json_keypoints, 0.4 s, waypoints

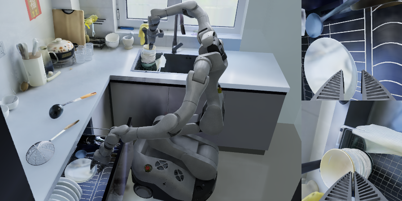R 370 -610 100, 20 -39 -90, -43 79 -44, 2. L 409 503 -233, 43 4 -90, -90 -9 -43, 41. Base. Camera -247 1573 1109, 22 -79 -56, -96 -27 0
{"right": {"points": [345.5, -562.6, 207.7, 374.5, -618.6, 105.0, 365.0, -600.9, 95.1]}, "left": {"points": [357.7, 498.3, -125.0, 381.3, 500.5, -246.5, 436.5, 505.8, -220.2]}, "base": [0.0, 0.0, 0.000]}

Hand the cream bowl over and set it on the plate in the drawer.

{"right": {"points": [345.4, -562.4, 207.6, 373.9, -617.5, 104.5, 365.4, -601.7, 95.6]}, "left": {"points": [336.1, 498.7, -77.0, 359.4, 501.4, -198.7, 415.4, 506.9, -172.0]}, "base": [-0.1, 0.0, 0.000]}
